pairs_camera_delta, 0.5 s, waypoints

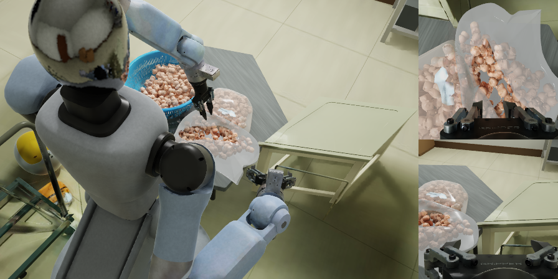R 200 92 1213, 17 -32 93, 98 18 -12, 103. L -4 -92 1436, 19 67 72, -60 66 -45, 32. Camera 1263, 1 -57 -82

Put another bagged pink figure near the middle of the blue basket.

L: position x=+20 y=+48 z=+32 rotation rx=-0.2 ry=+3.3 rz=+4.9 grip=-1
